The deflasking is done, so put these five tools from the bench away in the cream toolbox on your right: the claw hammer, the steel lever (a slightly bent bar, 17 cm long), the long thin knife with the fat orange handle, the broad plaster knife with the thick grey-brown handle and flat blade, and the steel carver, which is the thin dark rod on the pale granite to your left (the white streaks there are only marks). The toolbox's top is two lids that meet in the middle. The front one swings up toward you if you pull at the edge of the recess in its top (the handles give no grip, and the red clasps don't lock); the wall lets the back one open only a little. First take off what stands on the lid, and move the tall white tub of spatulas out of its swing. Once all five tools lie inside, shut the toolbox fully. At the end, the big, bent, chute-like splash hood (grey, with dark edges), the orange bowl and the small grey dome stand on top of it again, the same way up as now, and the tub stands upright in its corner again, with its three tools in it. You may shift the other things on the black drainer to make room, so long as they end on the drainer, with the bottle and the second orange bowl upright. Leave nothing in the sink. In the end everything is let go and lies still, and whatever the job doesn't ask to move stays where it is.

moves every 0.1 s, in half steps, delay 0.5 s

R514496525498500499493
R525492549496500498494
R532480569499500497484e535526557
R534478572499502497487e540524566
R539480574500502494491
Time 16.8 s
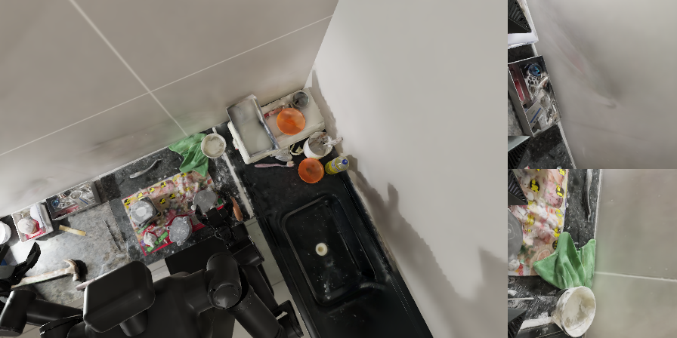C582 R450834273456556570584499554103e519764159 L287802230496558581600500505104e363796152

R523484550
R521482549501500498489
R525486555496500498490e517520554
R537480573499500497491e517524565
R527488550
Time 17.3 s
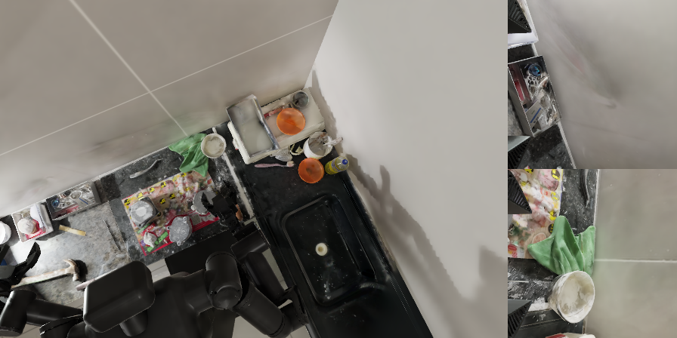C582 R457833284458561567585501553089e524769168 L287802230496558581600500505104e363796152

R525488549499502497489
R528490554494502498490
R535480573499502497492
R523486550
R524488548498500499489
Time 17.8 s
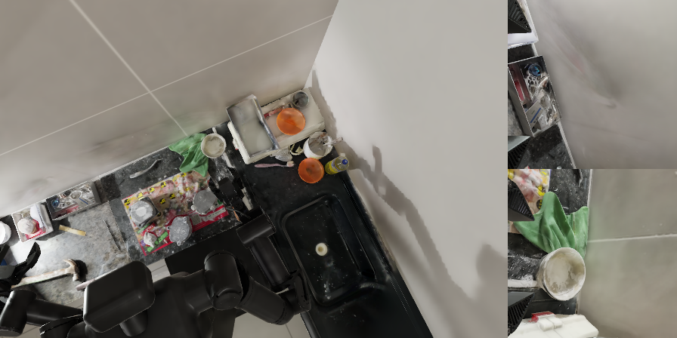C582 R464829297459563566585500552077e527774180 L287802230496558581600500505104e363796152

R528490554494500498489
R537480573497502497491
R522484548
R524486548500500500489
R525492549496500498489
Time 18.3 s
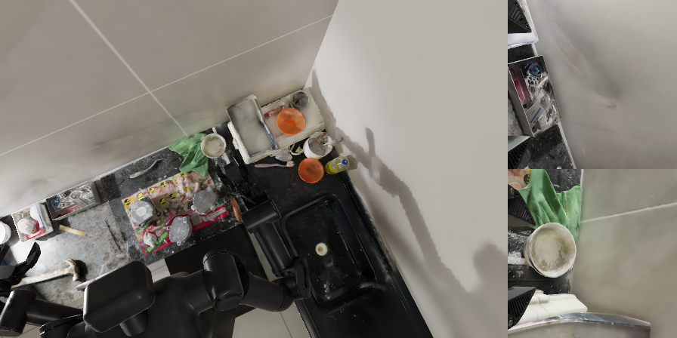C582 R470828309461565565586500552066e528777191 L287802230496558581600500505104e363796152

R529486555497502497492
R521486545
R512490529
R511494522498500499493
R509496521498500499493
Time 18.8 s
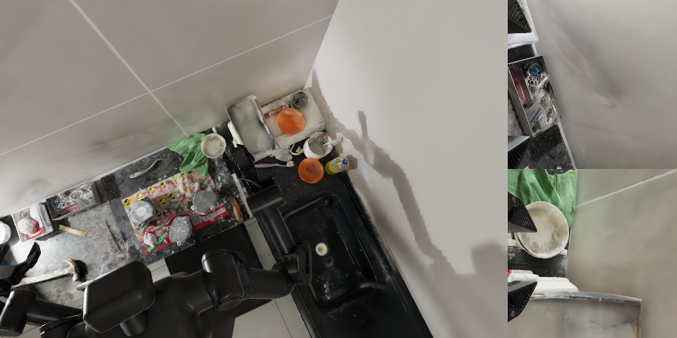C582 R477826321462568562586500551052e529778204 L287802230496558581600500505104e363796152

R509494521500500500494
R505498515
R505498515
R506498513498500499500
R507496514
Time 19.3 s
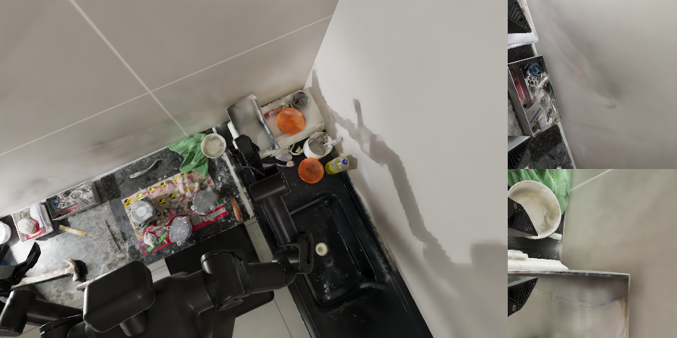C582 R482823330464570562586500550044e531777213 L287802230496558581600500505104e363796152

R504496512
R501498507
hold
hold
hold
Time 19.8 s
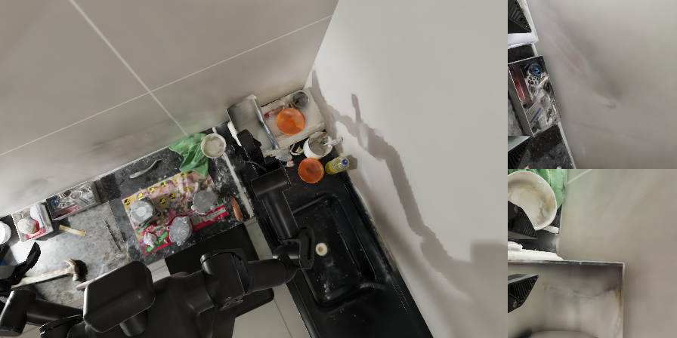C582 R484823333465570562587499550040e531776216 L287802230496558581600500505104e363796152

R491514511497502501500
R487528527497504501500
R484534534
R486532533500504500500
R488528530
R490522524
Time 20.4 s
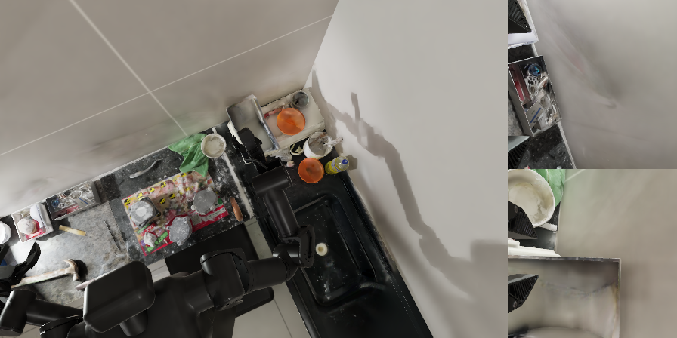C582 R484823335465571561587500550040e531776219 L287802230496558581600500505104e363796152

R493514517
R495512513
R497512514
R497512512
R497512512
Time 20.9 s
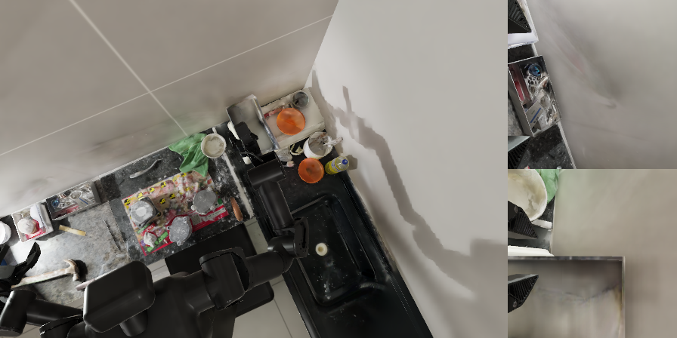C582 R480830342465571561588501548040e527778224 L287802230496558581600500505104e363796152

R495510511
R495510511
R497506507
R498504504499502502460
R499502502499502502460
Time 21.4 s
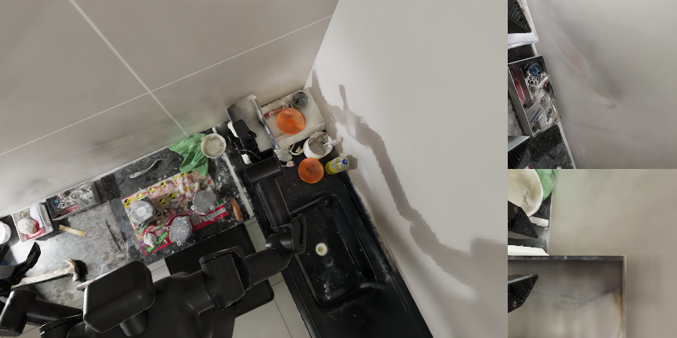C582 R479833345466571561588501548040e525779227 L287802230496558581600500505104e363796152

R500500500500502500470
R502498501500500500490
hold
hold
hold
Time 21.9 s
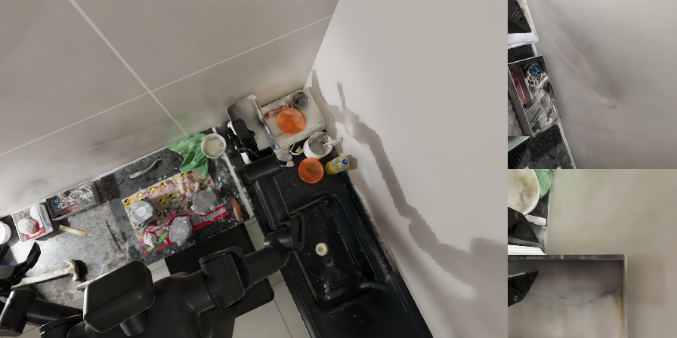C582 R478835346466571561588502548021e523780228 L287802230496558581600500505104e363796152

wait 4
R498478488
R495456476
R500448463
R507456451500502500496
R517480436496502500496
R523490434496502500496
R526498435
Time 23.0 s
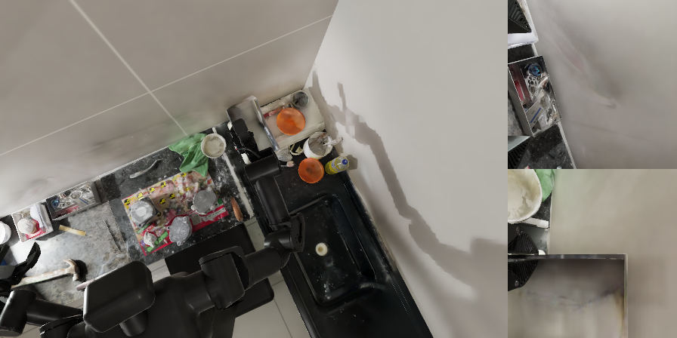C582 R478833344465572560588503547005e524780227 L287802230496558581600500505104e363796152

R524502434496502500496
R523506432494502500496
R525506428494502500496
R514502454
R516510455497500501496
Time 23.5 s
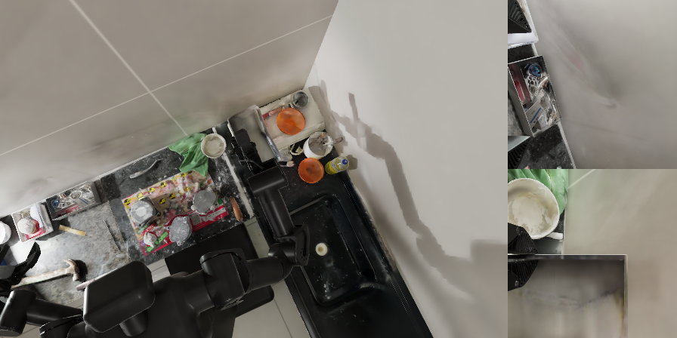C582 R481827330465573559588504547005e528779217 L287802230496558581600500505104e363796152

R516514444497500503496
R524524430494502500496
R516514455
R515518458497500501496
R516524450497500501496
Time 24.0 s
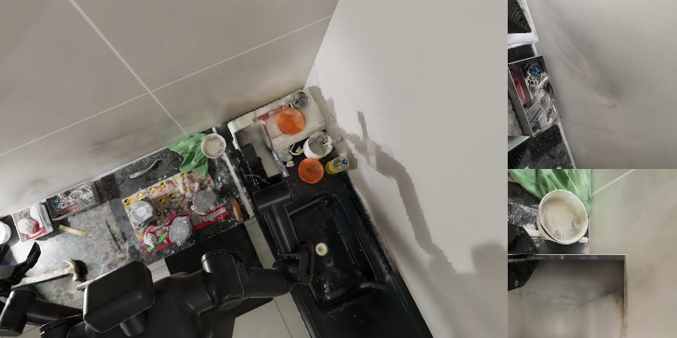C582 R486828316466576556589507545005e530778203 L287802230496558581600500505104e363796152

R523538432494502500496
R514522456
R515522458496502500496
R515526452497500501496
R520540435494502500496
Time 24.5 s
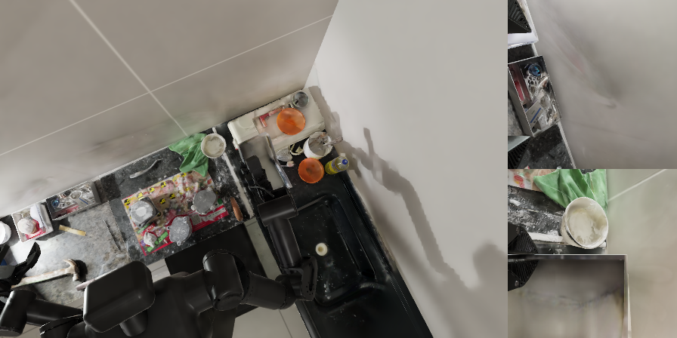C582 R490833303465577554589510544005e531774191 L287802230496558581600500505104e363796152

R514530454494502500496
R512528455
R516530450497500501496
R520544430491502501496
R514530454493502501496
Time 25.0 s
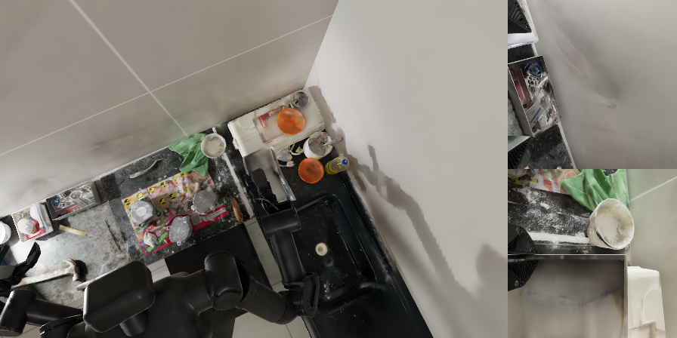C582 R495840291466579552590511543005e531769180 L287802230496558581600500505104e363796152

R511528457
R513536451496500500496
R518548434491502501496e505468476
R515552448e509478489
R514556460
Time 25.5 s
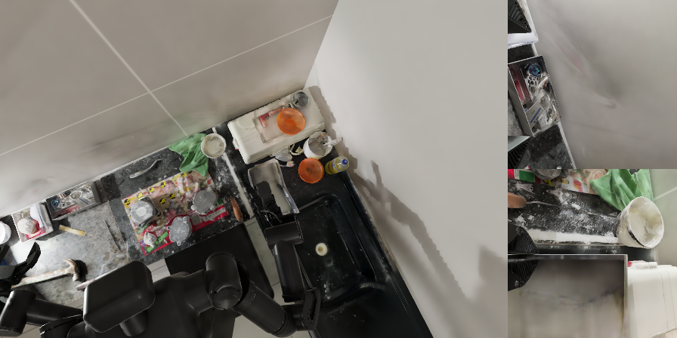C582 R499848279466581548590514541005e530764171 L287802230496558581600500505104e363796152

R509550471496500498496
R504538480
R497528492
R494524498
R496520500e509504515
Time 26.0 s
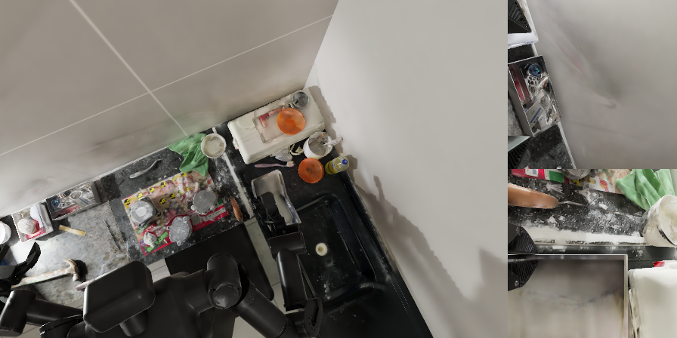C582 R503858268465581546590516540005e530760166 L287802230496558581600500505104e363796152

R495518502e511500515
R500516500
R498516499
R497514503
R497512503
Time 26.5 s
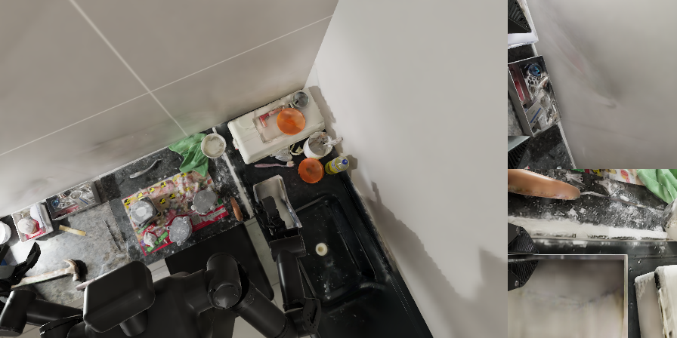C582 R504866264466582545590516540005e530761167 L287802230496558581600500505104e363796152

R498506504
R498502504
R497500503
R497500503
R497498503
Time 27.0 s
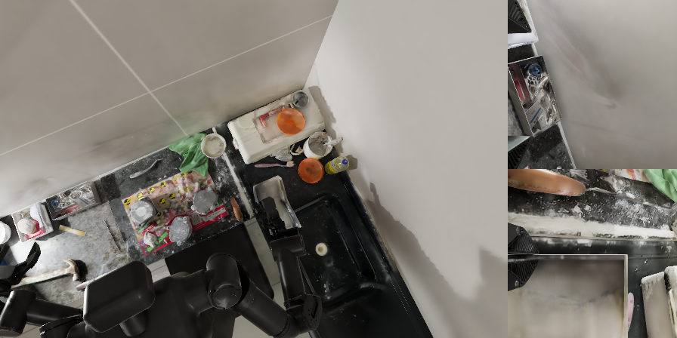C582 R504870264465582545590516540005e531762169 L287802230496558581600500505104e363796152

R497498503
R497498503
R497498503
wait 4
R500500500499500502535
R500500500499500502535
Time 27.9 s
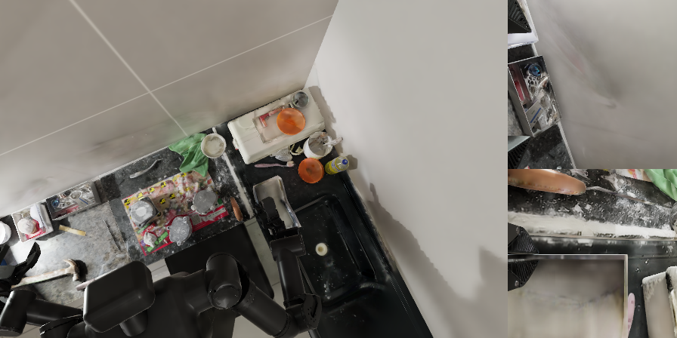C582 R504871264465582545590516540005e530762169 L287802230496558581600500505104e363796152

R501502498497500501529
R502504496498500499512
hold
hold
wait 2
R510480485
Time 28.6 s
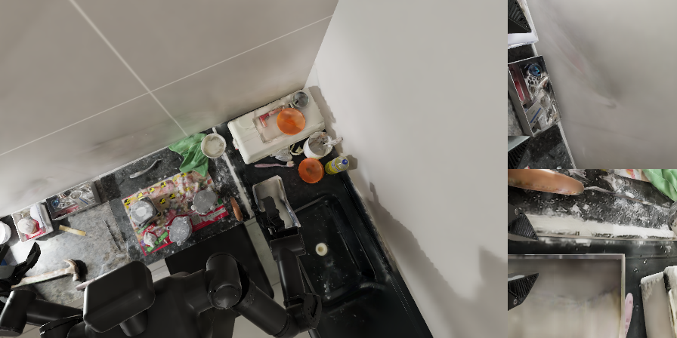C582 R504871265465582545590516540037e531762169 L287802230496558581600500505104e363796152

R519458473
R525442476
R526438483499500497500
R523436512498500495500
R520440536497500492500e528474516
R519434570501498487500e535490540
R519434585502498486500
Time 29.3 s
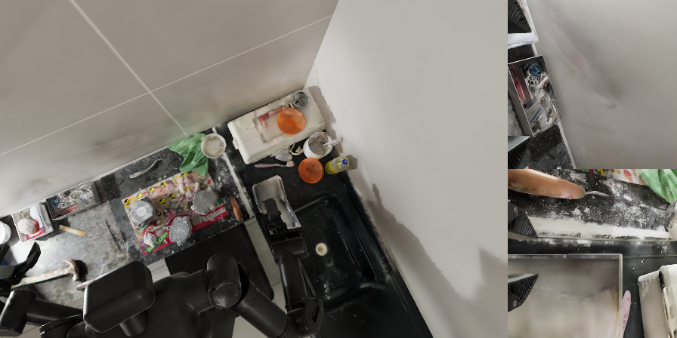C582 R506865262465582545590516540039e532759167 L287802230496558581600500505104e363796152

R518432600502498486500
R517432606502498486500
R518432609502498484500
R518434609504498484500
R518434609504498484500
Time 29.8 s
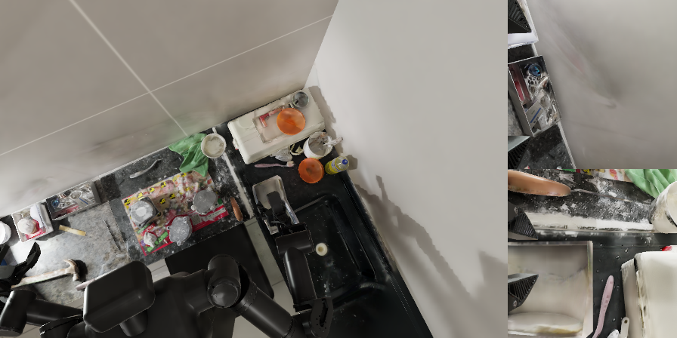C582 R511851269471586543591512539039e537752170 L287802230496558581600500505104e363796152

R522436606502500486500
R518434609502500486500
R519434607502500486500
R518436604502498486500
R519438603502498486500e513438613
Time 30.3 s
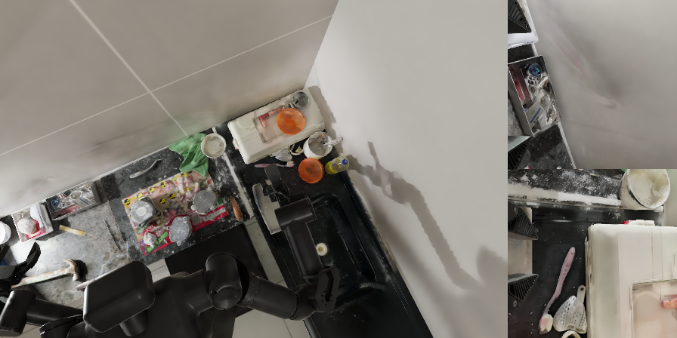C582 R516837292482590541592501540039e544757191 L287802230496558581600500505104e363796152

R519438603500500485500e509416611
R527440599499500482500
R522448584500500485500
R518456568501500487500
R511476537500500494500
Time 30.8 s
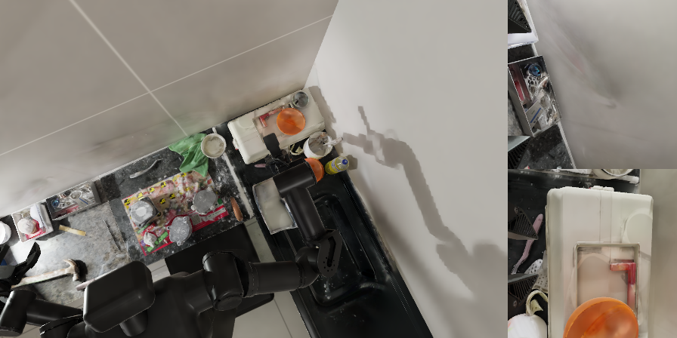C582 R521822316493592540591490540039e547753219 L287802230496558581600500505104e363796152

R507490514e500474511
R503502499e502488501
R505502498
R503502497
R502502501
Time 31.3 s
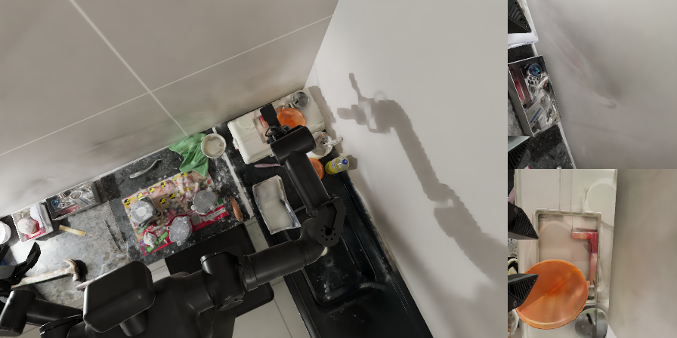C582 R525810336503592539589480541039e547735240 L287802230496558581600500505104e363796152

hold
hold
hold
hold
hold
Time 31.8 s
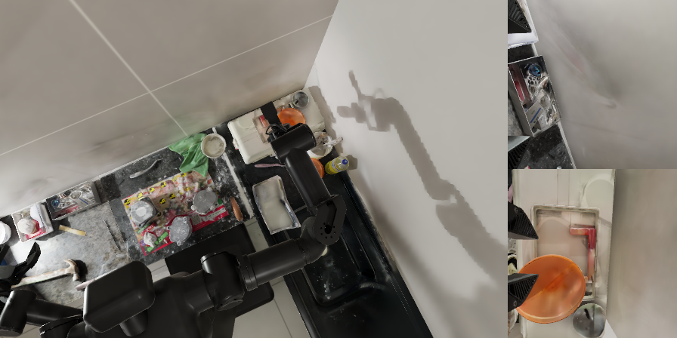C582 R526810337503592539589480541039e546732241 L287802230496558581600500505104e363796152

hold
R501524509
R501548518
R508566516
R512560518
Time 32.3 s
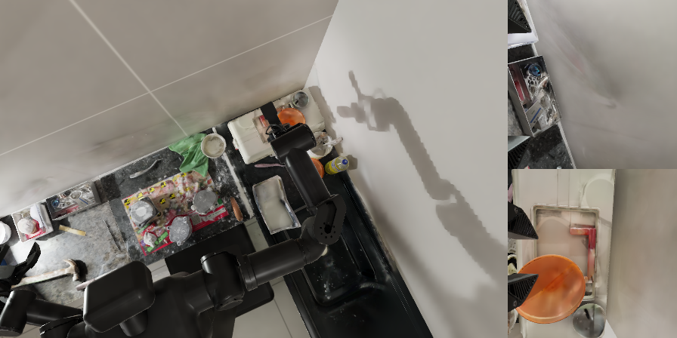C582 R526810337503592539589480541039e546730242 L287802230496558581600500505104e363796152

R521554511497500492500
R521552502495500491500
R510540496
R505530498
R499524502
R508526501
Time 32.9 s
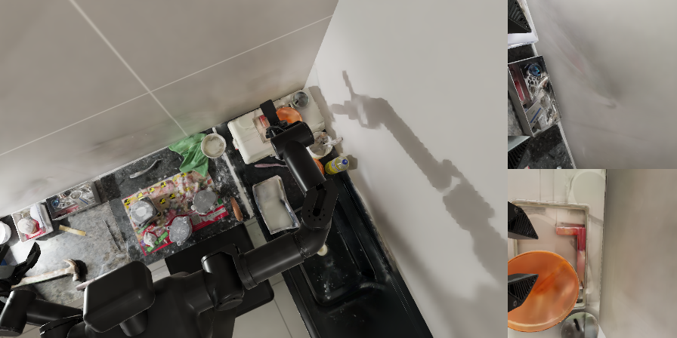C582 R524820343501591541590481540039e543719249 L287802230496558581600500505104e363796152

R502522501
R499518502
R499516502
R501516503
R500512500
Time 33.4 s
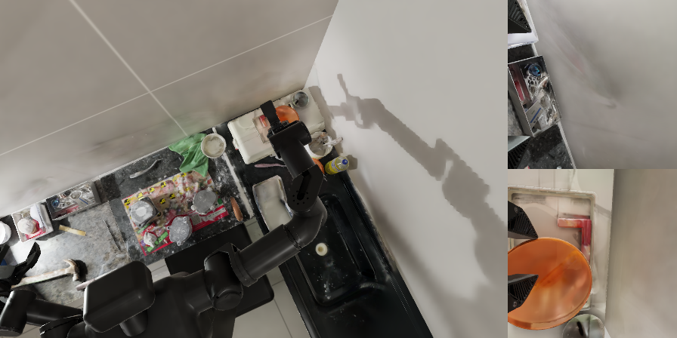C582 R526827345504592539589479540040e537715256 L287802230496558581600500505104e363796152

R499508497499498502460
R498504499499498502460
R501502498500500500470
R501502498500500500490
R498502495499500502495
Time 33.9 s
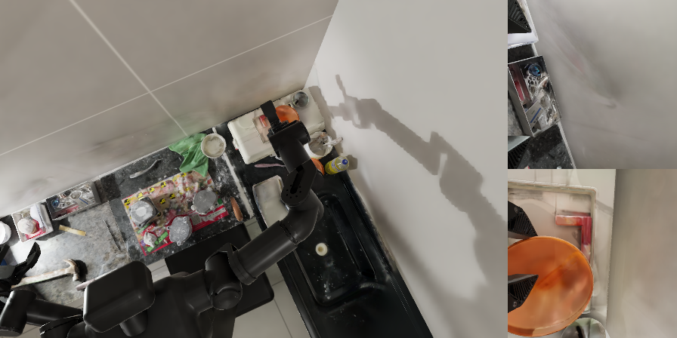C582 R527831346504592539589479540040e535715259 L287802230496558581600500505104e363796152

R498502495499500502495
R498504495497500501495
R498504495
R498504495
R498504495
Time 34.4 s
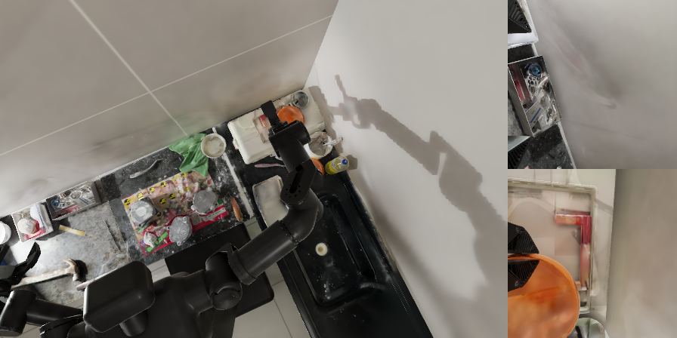C582 R527831346504592540589479540006e534715259 L287802230496558581600500505104e363796152

R498502495
R497502497
R497502497
R497502497
R497502497
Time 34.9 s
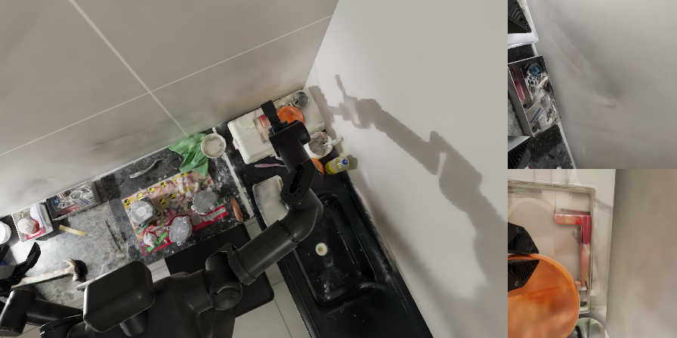C582 R527831347504592539589479540006e534715259 L287802230496558581600500505104e363796152

R499502497
R499502497
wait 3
R497478497
R493454495
R481442499504496500495
R468440504509494499495
R454460492509494499495
R442474488507494499495
R445482486507494499495
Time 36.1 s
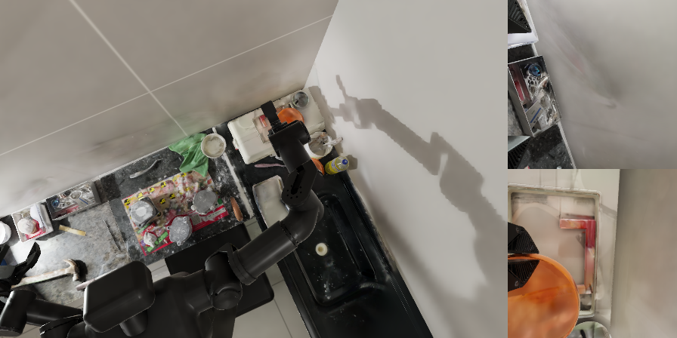C582 R526830343503593536589481541006e535715258 L287802230496558581600500505104e363796152

R448484485507494499495
R445486482507492499495
R440488478504492500495
R464488492504496500495
R465486495507496499495
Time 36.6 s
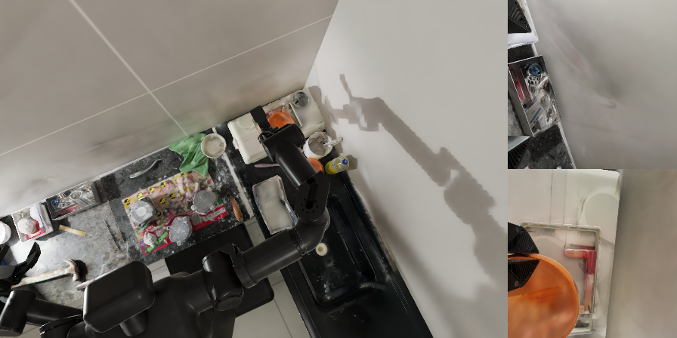C582 R515824337501593537587481545006e541716251 L287802230496558581600500505104e363796152

R455486488508494497495
R438488477505492498495
R465488495505496498495
R467492491505496498495
R454490486507494499495
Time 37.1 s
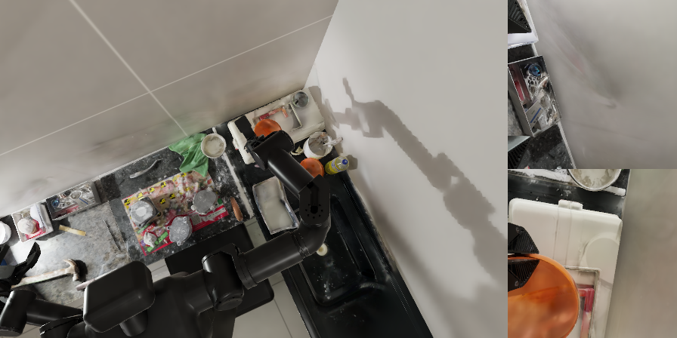C582 R502824328499593537585482550006e543718249 L287802230496558581600500505104e363796152

R441492476505492498495
R467492491505496498495
R467492491506494496495
R455492484506494496495
R439492475505492498495
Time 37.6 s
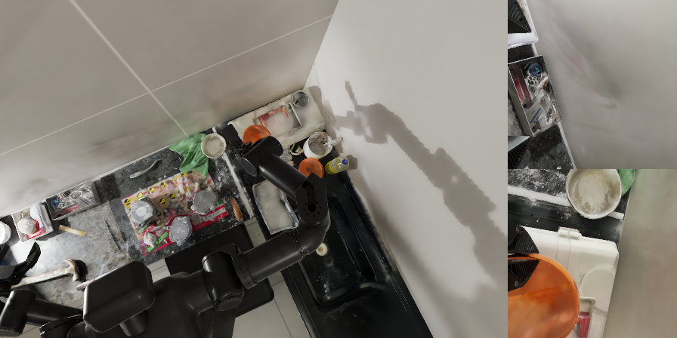C582 R490823321497593537582482554006e541717251 L287802230496558581600500505104e363796152

R465494490505496498495
R463496489505496498495
R452496485507494499495
R440498473504492500495
R464498488505496498495
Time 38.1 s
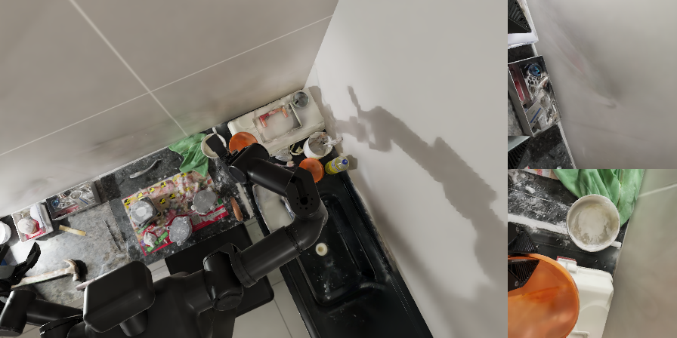C582 R477823313495593537579481558006e538713255 L287802230496558581600500505104e363796152

R463500489505494498495
R450504484505494498495
R439506475504492500495
R462502487504494500495
R462504487505496498495
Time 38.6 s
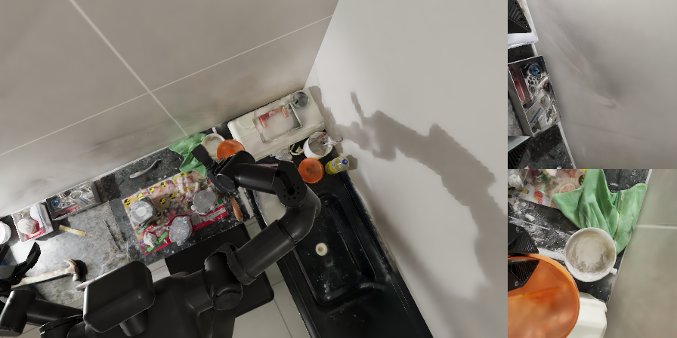C582 R465824305493593537576481562006e531710261 L287802230496558581600500505104e363796152

R450508486507496499495
R437512474504492500495
R462508487503494499495
R460506488504494500495
R448508483506496500495
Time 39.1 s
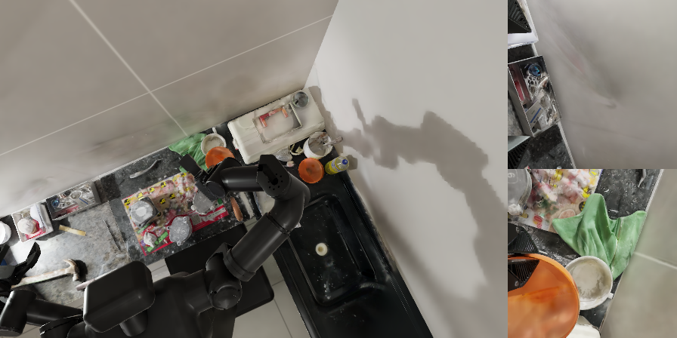C582 R454826298491593536573481566006e523709268 L287802230496558581600500505104e363796152

R437512474504492500495
R458508485504494500495
R458508492506496500495
R448510485506496500495
R436512476504494500495
